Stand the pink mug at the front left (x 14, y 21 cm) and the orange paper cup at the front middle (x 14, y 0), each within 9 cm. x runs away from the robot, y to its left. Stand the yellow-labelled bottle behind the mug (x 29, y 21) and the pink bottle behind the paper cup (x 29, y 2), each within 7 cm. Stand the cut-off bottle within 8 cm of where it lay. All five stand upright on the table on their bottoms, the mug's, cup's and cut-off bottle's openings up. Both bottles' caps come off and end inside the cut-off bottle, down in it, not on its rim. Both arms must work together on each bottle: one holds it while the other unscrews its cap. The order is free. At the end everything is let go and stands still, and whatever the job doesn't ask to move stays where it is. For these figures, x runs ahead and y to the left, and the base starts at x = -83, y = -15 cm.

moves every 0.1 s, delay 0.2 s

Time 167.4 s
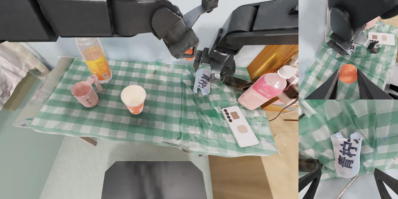C560 R560606340503599510405500530092e604513300 L533569329562575522531501405031e427517307

R497504493 L500503498
R497504494
R497504494
R497504494
R497504494
R497504494
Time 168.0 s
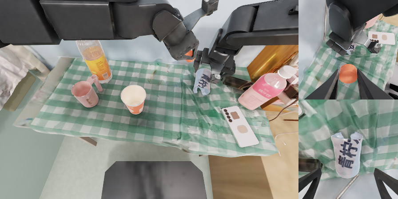C560 R560606339503599510405500530092e604513300 L533570328562576521531501405031e427518307

R498504495
R498502497
hold
hold
hold
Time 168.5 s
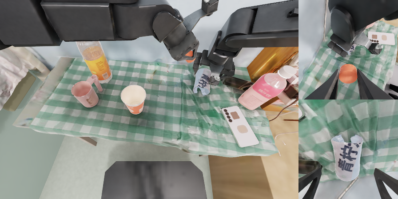C560 R559607338503599510404500529092e604514300 L533570328562575521531501405031e427519307

R500507500 L500499500500500500505
R501514500
R503527501499500500500
R504535504
R505534506
R504531506
R504521507
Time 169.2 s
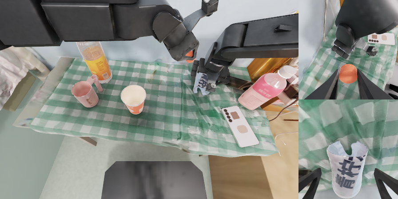C560 R559617337502600509404499527092e603520301 L533570328562575521531501405031e427519307

R503515506
R502506506
R501501505
R501499505501500500495
R501499505501500500495
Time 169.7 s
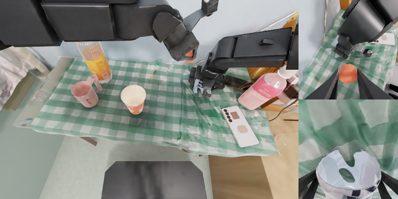C560 R560626338502600508404500528092e601525302 L533570328562575521531501405031e427519307

R502499504501501499490
R502499504501501499490
R501499504500501500490
R501499504500501500490
R502499504500501499490
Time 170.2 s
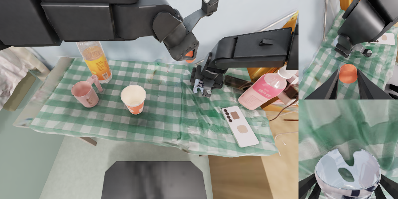C560 R560626338502600509404499527075e601526302 L533570328562575521531501405031e427519307

R502499504500501499490
R501499505501501500495e501503499
R501499505501501500495e501502499
R501490502500502500495
R502481501500501500505
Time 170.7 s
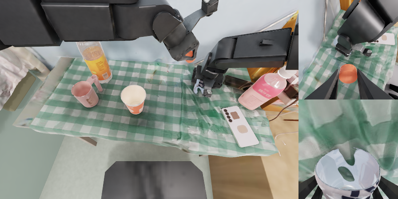C560 R560626338503600509404500526070e601525302 L533570328562575521531501405031e427519307

R499471504502503504500 L501500500
R498462508505505507500 L501501500
R500468511508508512500 L501502501500500499500
R499480508509510516500 L502503501
R501488504508512516500 L502505502500499499500
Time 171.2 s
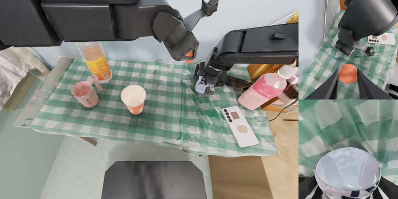C560 R560619338498599511405495531070e606524299 L533570328562575521531501405031e427520307

R501497497505511516500 L503505502
R499496498506510517500 L503506501500500499500
R500492502507511516500 L505506501
R502493501507511516500 L505508501500500499500
R501494500507511516500 L507509500
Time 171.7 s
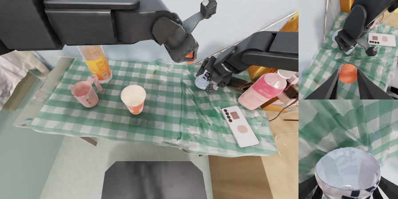C560 R560615340475593528418464545070e620528288 L533572329564573522531501405031e427522307

R502494499506511516500 L507510499500500499500
R502493500507511516500 L508510499501500498500
R503493502507511515500 L508512499
R503494500506511515500 L508513500500501499500
R503494501507511515500e511516477 L510512501500501498500
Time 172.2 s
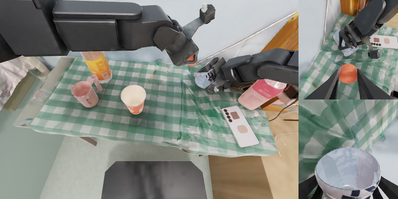C560 R559613341457578546441437551070e629535276 L535575330566571523532501405031e428525307

R503494500507511515500e510517478 L508514501500500498500
R503495500506511516500 L509515500500500498500e507515500
R504493501506511516500 L509515499500500498500
R505493503507511515500 L510513500500500497500
R506495502506511514500 L510510501
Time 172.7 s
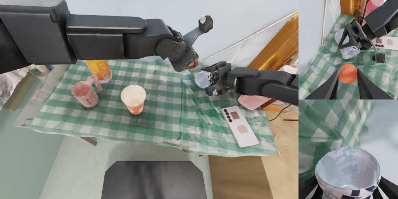C560 R558611341448557564472418550070e633543267 L538582330569568524532501405031e431530307

R506497502506512514500 L510512502500500498500
R507496503507512515500 L511513500501501497500
R505498503506511515500 L509516500
R504499505506511515500 L509515500500500498500
R502499506506511514500 L510512501
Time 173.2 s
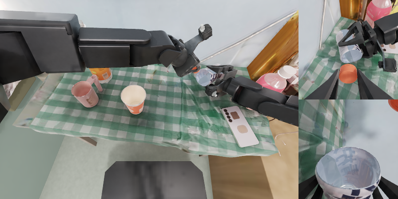C560 R559607341448532579505408540070e633551261 L542587331573564525532501405031e433536307

R503501505504510511500 L508512499500501499500
R504501505503508509500 L507509499
R505500506502505505500 L505505500e504507499
R505501506502505505500 L505506499500500499500e504508499
R505499506503507507500 L507505499
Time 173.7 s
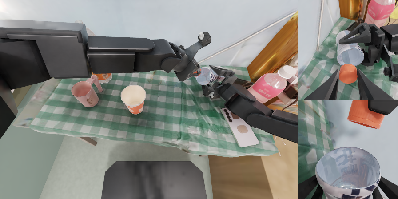C560 R558606341455515588528409530070e630560258 L544592332574562526531502405031e436540307

R504501504503507508500 L508506499500500499500
R503502504503506508500 L508505500
R505502505501504504500 L505505498
R505502505 L503503499
R506500505e499503497 L503501499
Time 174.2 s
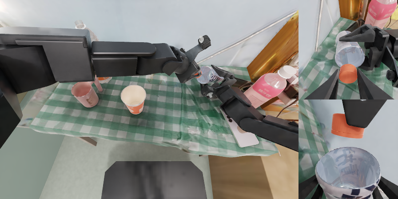C560 R558605342461505592541412522070e628565256 L546594332575560526532501405031e437542306

R505499505e499503497 L503500499
R505500504 L503500498
R502501504 L503500498
R502500504 L504500498
R502500504 L504500498
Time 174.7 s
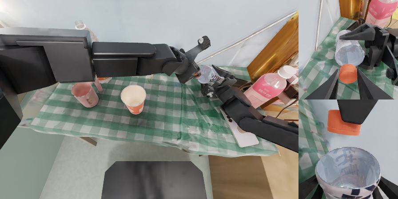C560 R559605342462505592542412522070e628566256 L546595333575560526532501405031e437543306

R503500504 L504500498
R503500504 L503500498
R503500504 L504500498
R503500504 L503500499
R503500504 L502500499
R502501503 L502500499
R501501501
R501500501 L502500499
L502500499
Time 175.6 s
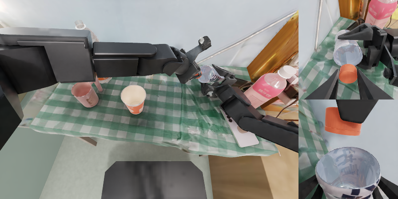C560 R560605343463505593542412521070e627566256 L546595332575560526532501405031e437543306

L502500499
L502500499
L502500499
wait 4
L508505502
L515510503500500499500
L513510502
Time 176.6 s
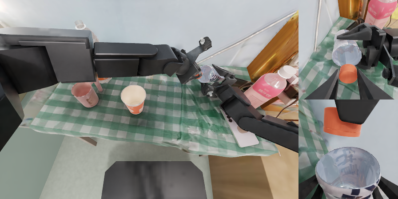C560 R560605343463505593542412521070e627566256 L547595333575560526532501405031e438543307

L509510503
L507507507
L508507507
L508506503
L506506503
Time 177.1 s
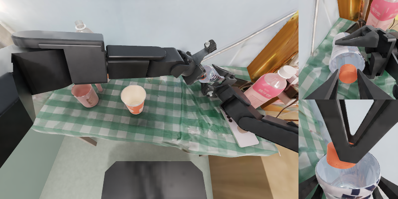C560 R560605343463505593542412521070e627566256 L553599335576560526532501405031e444545307

L505505503
L505504503
L505505502
L505504502
L502503501
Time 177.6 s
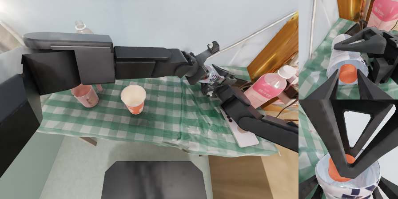C560 R560605343463505593542412521070e627566256 L556601336576560526532501405031e448546307

hold
hold
hold
L499500500500500500514
L499499500500500500510
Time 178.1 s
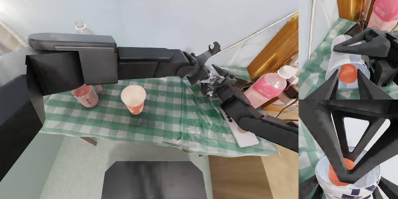C560 R560605343463505593542412521070e627566256 L557602336576560526532501405031e450546307

L499499500500500500506
hold
hold
hold
L495497499
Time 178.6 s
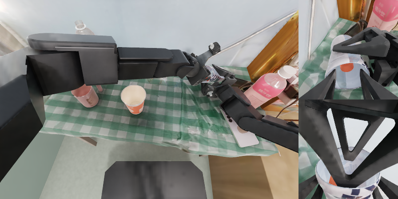C560 R560605343463505593542412521070e627566256 L557602336576560526532501405041e450547307

L492494497
L483487493
L474480490
R500499499499501503500 L468474494500501503500
R500499500498502505500 L467470499499502505500
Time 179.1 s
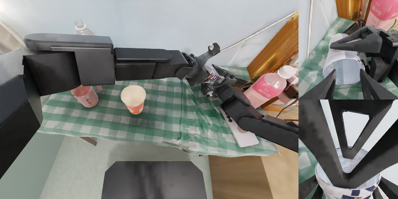C560 R560605343463505593542412521070e627567256 L553601332576561525531500405041e446545307

R499500499498501505500 L475467505501502503500
R498498498499501507500 L473468509501501505500
R499498499498502509500 L470472507498502508500e476476499
R498499498497502510500 L467467511500502509500e475472498
R497498498497502512500 L466465515500501508500
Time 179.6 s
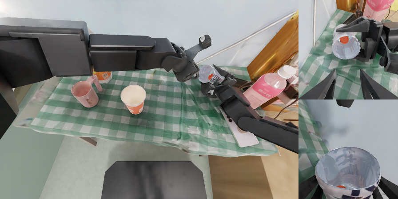C560 R561606343465505594550416523070e627568255 L542593331569569520527501404041e436537307

R498498498497503512500 L467465513500502508500
R496497498497502512500 L467465514500502509500
R494495497498500508500 L478475510501500505500
R495494497499501508500 L478476511501500504500
R496494498498502511500 L472475507499502508500
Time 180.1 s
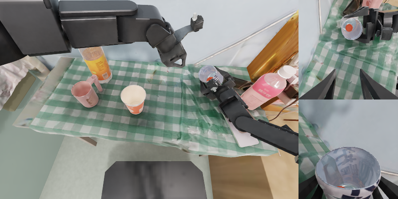C560 R562608344470505595565428524070e625571253 L527582335557581514521502402041e427525307

R495496497497502512500 L465467515500501509500
R494494497499500508500 L476473514502499505500e486482494
R494494497499500508500 L475478514501498505500e487487494
R496495498497502511500 L471478509498501508500
R495495497497502513500 L465472514499500509500
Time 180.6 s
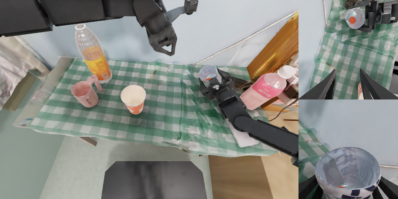C560 R562608344473505596576439524070e624573252 L517573337547588511516503401041e423515305

R493494497499500509500 L475473518502498505500
R494494497499501508500 L475475514501498505500
R496495498498502511500 L470477509498500508500
R494495497497501513500 L464471514500500509500
R494494497499500508500 L475473516502498505500
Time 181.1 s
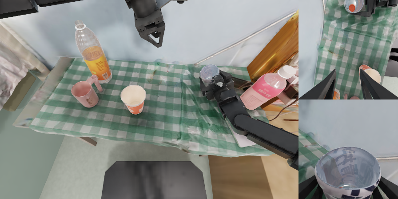C560 R563609344477506597586454523070e623575250 L507566338534594504511501401041e420508304

R495493498499501508500e497506492 L475476512500498505500
R495495498497502512500 L472478507498501507500
R495495497498502513500 L471474513501499507500
R494493497500500507500 L479477512502497503500e499468491
R496493499498501509500 L482483508500498503500e501468492
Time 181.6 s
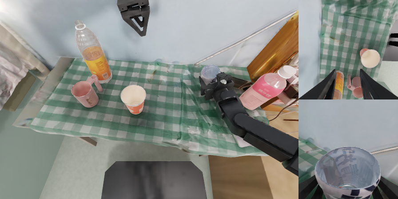C560 R562609343480507598594472521070e621579246 L494556342519598502506501400041e419500302

R496494498497502512500 L479484507500500506500
R495494497498502511500 L485484508501499503500
R494497497498502513500 L491488505e503478494
R495497498497502515500 L494489503e505476494
R496499498498501510500 L493488504502499502500
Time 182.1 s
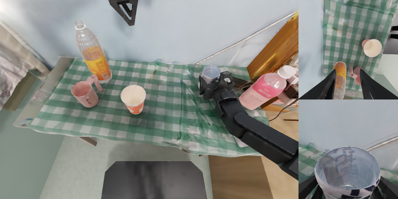C560 R563610343484509598598487518070e620581244 L488553343515599500506500400041e420492300

R496499498501500504500 L498491502
R497502499 L499494501
R497505499 L500493501e505485496
R500509499 L500493500e506483496
R501507499 L499490502
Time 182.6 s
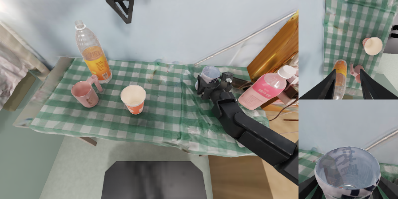C560 R561610343484509598599499516070e618583243 L486553344514599501507500400041e421487298

R500504499 L503490501
L503492500
L503493500
L502493500
L503492500
L502492500
L502492500
L502492500
L502492500
L503492500
L502494501
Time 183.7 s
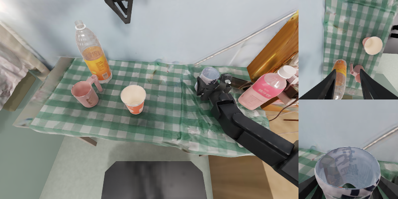C560 R562612343484509598599499516070e618584243 L486552344514599501507500400041e422484298

L502496500
L501497500
L501497500
L501497500
L501497500
L501497500
L501497500
L501497500
L501498500
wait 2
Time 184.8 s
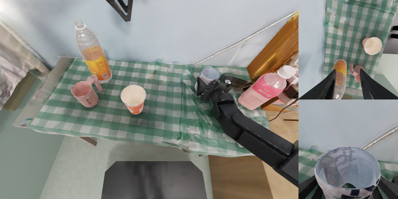C560 R562613343484509598599499516070e618584243 L486551344514599502507501400041e422483297

hold
R500499500500500500530
R500499500500500501530
R500499500500500501520
hold
hold
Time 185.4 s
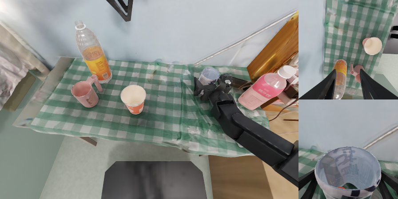C560 R562613343484509598599500516097e618584242 L486551344514599502507501400041e422483297

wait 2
R501498493
R502497486
R505494474
R508487467
R510486470
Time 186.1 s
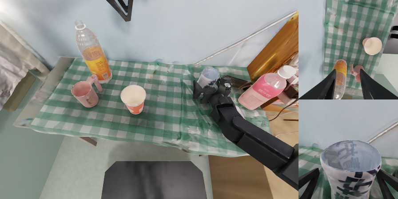C560 R561614337484511598599502516099e618584239 L486551344514599502507501400041e422483297

R512485472501504498500
R514484471502508499500
R507486478502505500500
R513489482501509499495
R522484484502515499495
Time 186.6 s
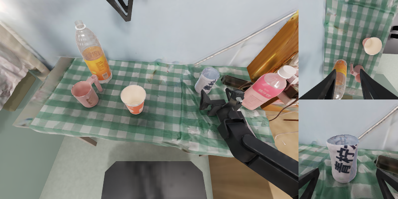C560 R566612324492511599600501508099e622583229 L486551344514599502507501400041e422483297

R520487479501517501500e489510475
R515489478501517502500e483514476
R516489483502518502500
R519487487502517501500
R519488492502518501500
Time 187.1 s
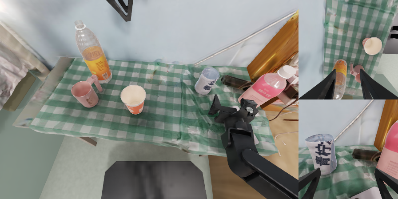C560 R578609314521511597598498479094e618587219 L486551344514599502507501400041e422483297

R518489493502518501500
R516491497502518501500
R518489500503518500500
R518487505504517500500e476515507
R518490505503516499500e476514504
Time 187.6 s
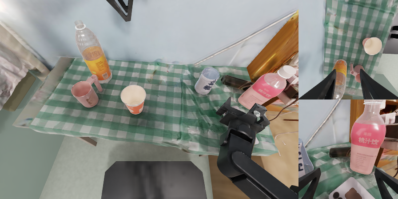C560 R588608307552512584585499447094e609593217 L486551344514599502507501400041e422483297

R515497501501513500500
R512494506501507498500
R512490511502504498500e489505501
R512490511503503498500e485506496
R512499504501506501500
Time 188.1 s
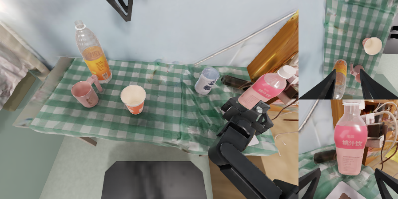C560 R594606307568511573573499432094e601598218 L486551344514599502507501400041e422483297

R510503502499504499500
R510499504500503498500e487505496
R509497505500503499500e484506494
R506500499500504501500
R503501498
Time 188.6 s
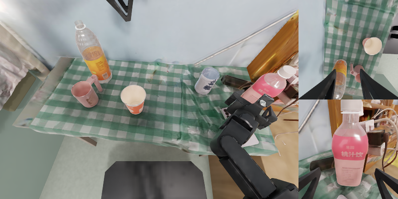C560 R598604310571509570570500429094e597600217 L486551344514599502507501400041e422483297

R504499499
R502499500
R502499500
R502499500
R502499500
R502499500
R502499500
R502499500
R502499500
R502498500
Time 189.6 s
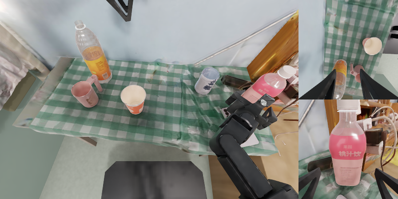C560 R598605310572510568569501427094e594602216 L486551344514599502507501400041e422483297

R501498500
R501498500
R506499506500502499500
R511500512500504500500
R519500522500504500500
R524496530502504500500e493503521
R527495529502503499500e496501517 Le504493499
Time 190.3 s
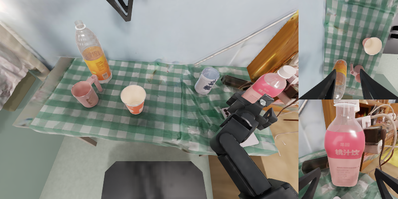C560 R601607311574511566566498425094e593602217 L486551344514599502507501400041e422483297

R526500522502503501500 Le504493499
R518499519 L499497500
R516494514 L501495501
R509492510 L501496500
R507490507 L501496501
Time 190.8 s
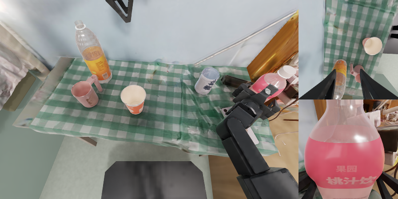C560 R611609321576511564564500424094e592603222 L486551344514599501507501400041e423482297

R505490507501500498460 L500496501
R505490507502500498460 L500496501
R504490507502500499460 L500496501
R504490506502500499460 L500496501
R503489507502500499460 L500496501
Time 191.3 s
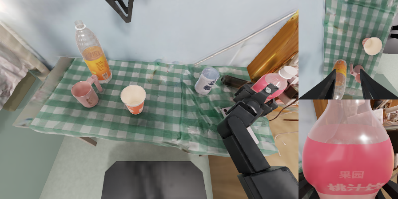C560 R612610322576511564564499424075e593602223 L486551344514599501507500400041e423482297

R504490506502500499460 L500496501
R502484506 L500497501
R502479505
R499466504503499499490
R494453504504497498490
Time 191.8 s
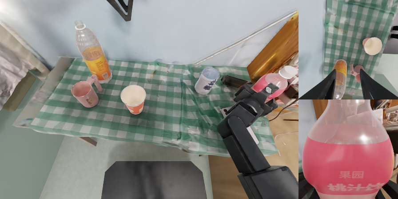C560 R612610321577512563564498423075e593602223 L486551344514599502507501400041e423482297

R480452503506491498490
R469458500507487498490
R475472498506490499490e501499491
R474486493504490500490e498500483
R471490490503489500490
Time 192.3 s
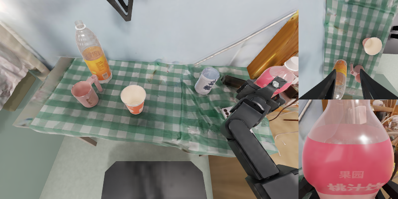C560 R605599320571512569570498429075e598600223 L486551344514599502507501400041e423482297

R463490488503486501490
R460490489504484501490
R461489489504485502490
R463489489503486501490
R463488490504485501490
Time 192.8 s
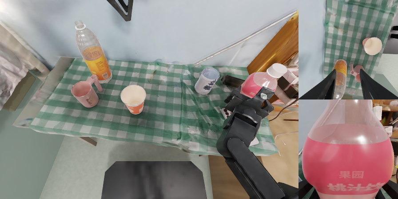C560 R591601314556512582583498444075e598600213 L486551344514599502507501400041e423481297

R464488489504484501490
R466489489503485501490
R465489494503485501490e503496492
R462488499503484501490e503497497
R469488500503487501490
